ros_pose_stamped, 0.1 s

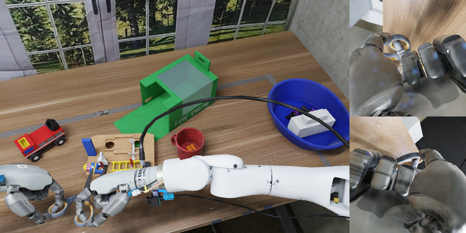R 324 197 146, -50 62 -60, -85 -50 19, 4, tips -49 -155 228, -48 -166 229, -23 -142 136, -2 -144 133, 17 -151 126. L 366 271 140, -44 -4 -90, 75 -56 -34, 5, tips -71 155 214, -73 169 216, -45 148 126, -24 150 123, -4 157 116. Camera 39 67 852, 59 -17 -79, -28 -96 0
right_pose: {position: {x: 0.3235, y: 0.1973, z: 0.1459}, orientation: {x: -0.754, y: 0.482, z: 0.423, w: 0.142}}
right_gripper: {position: 0.0039}
right_thumb: {thumb_x: -0.0494, thumb_y: -0.1548, thumb_z: 0.2283}
right_index: {index_x: -0.0485, index_y: -0.1661, index_z: 0.2294}
right_middle: {middle_x: -0.0231, middle_y: -0.1425, middle_z: 0.1363}
right_ring: {ring_x: -0.0021, ring_y: -0.1440, ring_z: 0.1330}
right_little: {little_x: 0.0172, little_y: -0.1507, little_z: 0.1256}
left_pose: {position: {x: 0.3664, y: 0.2706, z: 0.1404}, orientation: {x: -0.859, y: -0.460, z: 0.207, w: 0.089}}
left_gripper: {position: 0.0049}
left_thumb: {thumb_x: -0.0714, thumb_y: 0.1554, thumb_z: 0.2138}
left_index: {index_x: -0.0726, index_y: 0.1691, index_z: 0.2158}
left_middle: {middle_x: -0.0450, middle_y: 0.1482, middle_z: 0.1258}
left_ring: {ring_x: -0.0239, ring_y: 0.1502, ring_z: 0.1233}
left_little: {little_x: -0.0044, little_y: 0.1571, little_z: 0.1160}

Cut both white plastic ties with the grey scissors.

right_pose: {position: {x: 0.3244, y: 0.1974, z: 0.1431}, orientation: {x: -0.754, y: 0.484, z: 0.422, w: 0.141}}
right_gripper: {position: 0.0000}
right_thumb: {thumb_x: -0.0494, thumb_y: -0.1547, thumb_z: 0.2283}
right_index: {index_x: -0.0484, index_y: -0.1660, index_z: 0.2294}
left_pose: {position: {x: 0.3675, y: 0.2733, z: 0.1404}, orientation: {x: -0.858, y: -0.462, z: 0.206, w: 0.091}}
left_gripper: {position: 0.0000}
left_thumb: {thumb_x: -0.0719, thumb_y: 0.1546, thumb_z: 0.2143}
left_index: {index_x: -0.0727, index_y: 0.1694, index_z: 0.2159}
left_ring: {ring_x: -0.0239, ring_y: 0.1503, ring_z: 0.1231}
